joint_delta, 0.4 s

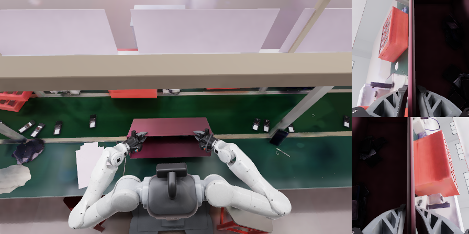R joints -149 -21 137 -140 0 -4 22, 367 -157 289, 66 65 -38, 50 1 87, 10. L joints 124 -37 -118 -139 9 -5 -40, 368 158 288, 67 -64 -39, -50 1 -87, 10. Camera -135 2 1347, 51 -3 -86, -3 -100 1

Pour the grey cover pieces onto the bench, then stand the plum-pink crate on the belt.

R467484403526331459325490 L534425571521669399627490
